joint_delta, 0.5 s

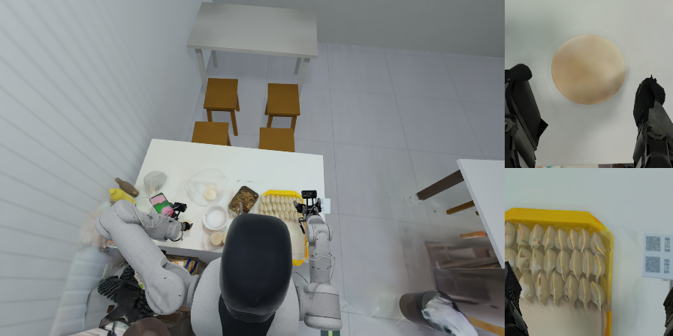R joints -88 -73 92 -126 -74 1 65, 461 -258 217, 81 9 -58, 13 -99 3, 120. L joints -28 -42 90 -110 -39 13 13, 308 395 41, 34 -1 -94, -6 -100 -1, 74. Camera 30 -1 1364, 46 3 -89, 10 -99 2

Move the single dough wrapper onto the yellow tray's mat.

L546495475531504486506500
